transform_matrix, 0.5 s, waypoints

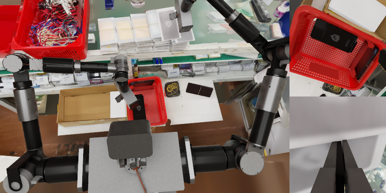R 640 -239 478, 43 -5 -90, 90 9 42, 0. L 322 37 291, 7 1 -100, 88 47 7, 82. Camera -33 -34 1250, 36 -2 -93, -7 -100 -1
right matrix: -0.066 0.902 0.427 0.640 0.994 0.094 -0.045 -0.239 -0.081 0.421 -0.903 0.478; gripper: 0.000
left matrix: -0.470 0.880 0.074 0.322 0.882 0.471 0.006 0.037 -0.029 0.068 -0.997 0.291; gripper: 0.082

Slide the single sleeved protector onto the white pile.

right matrix: -0.064 0.903 0.426 0.640 0.995 0.090 -0.040 -0.233 -0.074 0.421 -0.904 0.478
left matrix: -0.466 0.882 0.073 0.322 0.884 0.467 0.001 0.034 -0.033 0.065 -0.997 0.290
